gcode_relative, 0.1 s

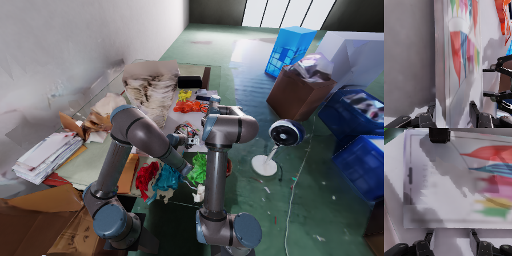R 712 -147 13, -15 12 -98, 66 75 -1, 53. L 589 -63 37, 54 -50 -68, 50 -46 74, 49. Camera -129 -55 923, 69 3 -72, 5 -100 1

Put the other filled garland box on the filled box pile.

T1 G91 G1 X0.0 Y0.0 Z0.0 A0.0 B0.0 C0.0 S52.9
